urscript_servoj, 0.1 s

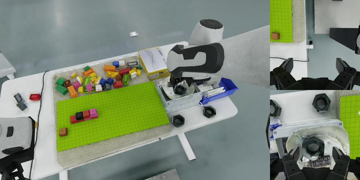R joints 1 11 -12 -128 7 140 126, 543 -338 164, 3 3 -100, 9 100 3, 66. L joints 0 -40 1 -155 0 113 44, 325 254 303, -3 -1 -100, -100 -2 3, 85. Camera 150 0 809, 54 -15 -82, -27 -96 0
servoj([0.0232, 0.1893, -0.2036, -2.2294, 0.1165, 2.4357, 2.1915]) # right
rq_move(58) # right
servoj([-0.0084, -0.6961, 0.0169, -2.6966, 0.0026, 1.9714, 0.7745]) # left
rq_move(0) # left

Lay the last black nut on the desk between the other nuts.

servoj([0.0211, 0.2446, -0.2075, -2.1941, 0.1200, 2.4583, 2.2112]) # right
